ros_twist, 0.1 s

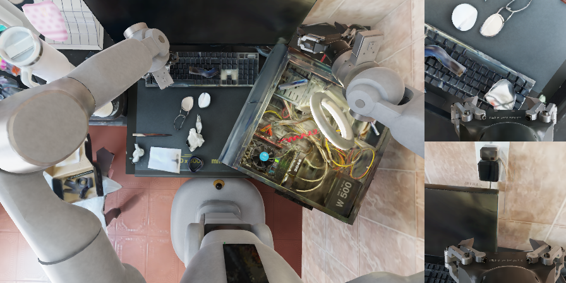R 657 -221 312, 80 12 -59, 16 -99 1, 102. L 597 235 102, 19 5 -98, -48 87 -5, 91. Camera 295 74 971, 5 -2 -100, 2 -100 2

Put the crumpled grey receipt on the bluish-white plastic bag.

right_twist: {linear: {x: 0.000, y: 0.000, z: 0.000}, angular: {x: 0.00, y: 0.00, z: 0.00}}
right_gripper: {position: 0.102}
left_twist: {linear: {x: 0.020, y: 0.002, z: -0.060}, angular: {x: 0.00, y: 0.00, z: 0.00}}
left_gripper: {position: 0.092}
